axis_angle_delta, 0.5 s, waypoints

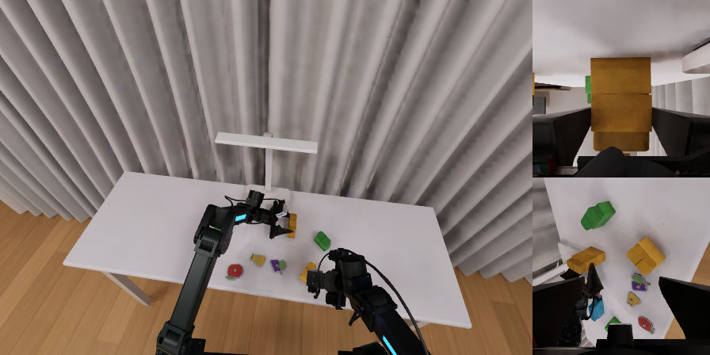R 247 -172 169, 60 20 -78, -80 3 -61, 80. L 472 -57 59, -4 -94 -33, 100 -4 1, 61. Camera -80 12 983, 65 4 -76, 7 -100 1

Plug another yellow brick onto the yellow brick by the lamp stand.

right position: 0.0 0.0 0.0; rotation: -0.32 -0.87 0.39 0.1; gripper: 8.0
left position: 0.1 0.2 -0.5; rotation: 0.83 0.14 0.54 0.5; gripper: 8.0
